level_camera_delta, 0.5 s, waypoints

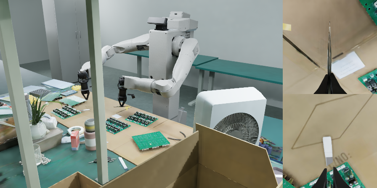R -469 764 1984, 8 100 2, 23 0 -97, 8. L -164 799 1908, -9 100 -2, 15 -1 -99, 3. Camera 876, 0 34 94, 100 0 0

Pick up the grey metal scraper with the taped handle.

R475574501499490500534 L576503448500464500497
